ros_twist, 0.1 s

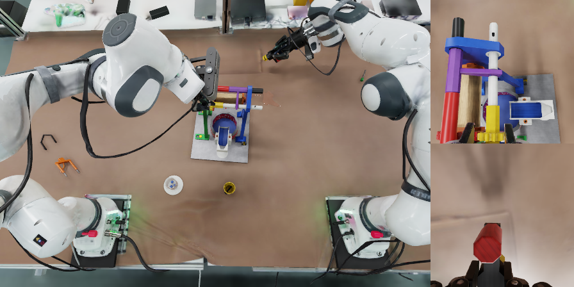R 725 -219 95, 1 73 -69, -99 12 11, 25. L 344 55 343, 15 -42 -89, -98 9 -20, 30. Camera -10 28 930, 33 2 -94, 0 -100 -3

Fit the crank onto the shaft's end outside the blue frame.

right_twist: {linear: {x: -0.132, y: -0.010, z: 0.087}, angular: {x: 0.23, y: 0.36, z: -0.20}}
right_gripper: {position: 0.000}
left_twist: {linear: {x: 0.000, y: 0.000, z: 0.000}, angular: {x: 0.00, y: 0.00, z: 0.00}}
left_gripper: {position: 0.029}
